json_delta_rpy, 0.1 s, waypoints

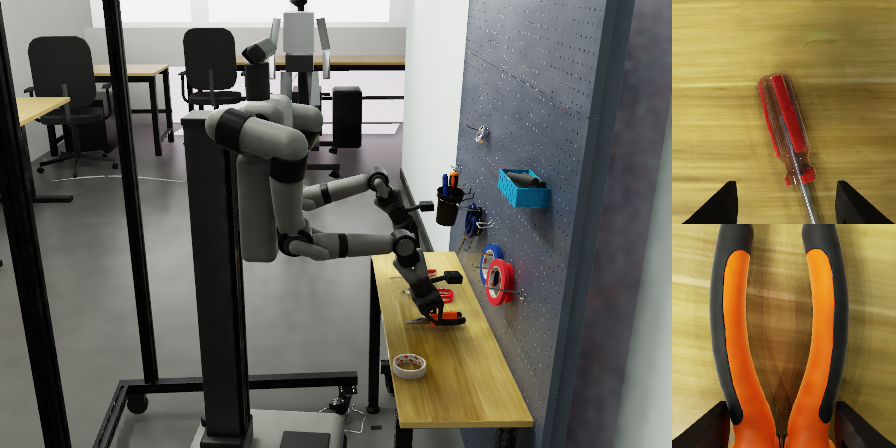R 497 -13 26, 39 10 -91, 24 -97 0, 43. L 449 307 117, 51 4 -86, 8 -100 0, 39. Base. Camera 360 -1696 907, -7 94 -34, 100 8 0

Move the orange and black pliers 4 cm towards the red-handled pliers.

{"right": {"position": {"x": -1.8, "y": 0.2, "z": -6.7}, "rotation": {"roll": 0.0, "pitch": 0.3, "yaw": 0.0}, "grip": 0.67}, "left": {"position": {"x": 0.3, "y": 0.5, "z": 0.3}, "rotation": {"roll": 0.3, "pitch": -0.7, "yaw": -0.2}, "grip": 0.43}, "base": {"forward": -0.4, "left": 0.2, "turn_left": 0.0}}
